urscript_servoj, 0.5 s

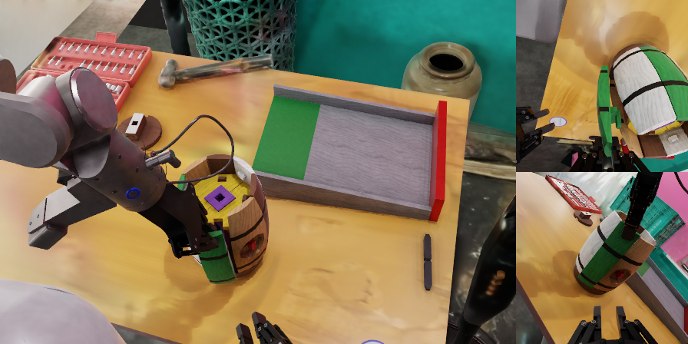R joints 17 59 -104 -117 2 7 -65, 245 -102 105, 87 42 -25, 49 -68 55, 18. L joints -92 26 106 -113 75 -52 -25, 324 -38 175, 18 -32 -93, 95 32 8, 11. Camera 12 -202 725, 60 17 -78, 19 -98 -8
servoj([0.2888, 1.0383, -1.8222, -2.0415, 0.0296, 0.1169, -1.1350]) # right
rq_move(189) # right
servoj([-1.6093, 0.4505, 1.8463, -1.9677, 1.3042, -0.9081, -0.4370]) # left
rq_move(216) # left

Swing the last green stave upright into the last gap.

rq_move(194) # right
servoj([-1.6591, 0.4302, 1.8959, -1.9325, 1.3303, -0.8718, -0.3591]) # left
rq_move(255) # left
